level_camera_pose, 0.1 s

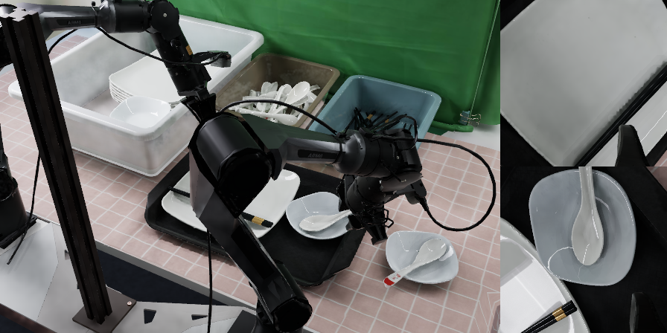R 167 670 710, -14 89 44, 30 46 -84, 29. L -83 625 930, 39 89 -24, 35 -39 -86, 38. Camera 802, 0 62 78, 100 1 0
R542667428486589544530546416029 L479656482539589476535461414038

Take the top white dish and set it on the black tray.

R542667427487589543531545416030 L479656483539589476535462414040
